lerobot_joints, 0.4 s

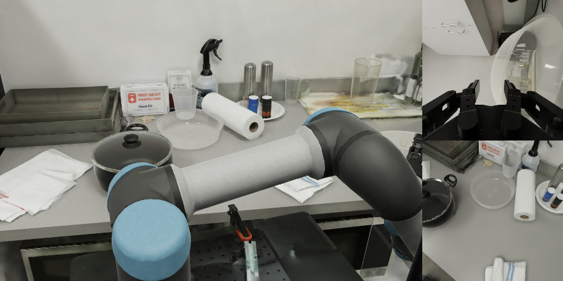R joints -256 -9 61 -253 -46 105, 487 -694 182, 83 -49 26, 22 -13 -97, 42. Camera -483 -68 734, 88 -4 -47, -5 -100 0
{"j1.pos": -256.0, "j2.pos": -9.5, "j3.pos": 61.5, "j4.pos": -253.0, "j5.pos": -46.5, "j6.pos": 104.7, "grip.pos": 49}

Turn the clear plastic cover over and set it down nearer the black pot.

{"j1.pos": -253.6, "j2.pos": -2.4, "j3.pos": 46.1, "j4.pos": -254.7, "j5.pos": -50.7, "j6.pos": 111.0, "grip.pos": 0}
